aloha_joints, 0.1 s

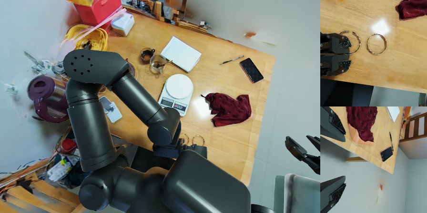R joints 17 -42 -59 -139 -27 81 58, 371 -441 117, 74 32 -59, 38 -93 -4, 82. L joints 67 148 72 -151 139 36 49, 151 2 18, 8 -33 -94, -97 -23 0, 3. Camera 172 120 700, 20 8 -98, 34 -94 -1
[1.171, 2.577, 1.257, -2.637, 2.422, 0.637, 0.857, 0.04, 0.290, -0.728, -1.028, -2.434, -0.478, 1.417, 1.019, 1.00]

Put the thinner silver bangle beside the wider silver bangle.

[1.177, 2.579, 1.255, -2.636, 2.416, 0.634, 0.858, 0.37, 0.290, -0.728, -1.028, -2.434, -0.478, 1.417, 1.019, 1.00]
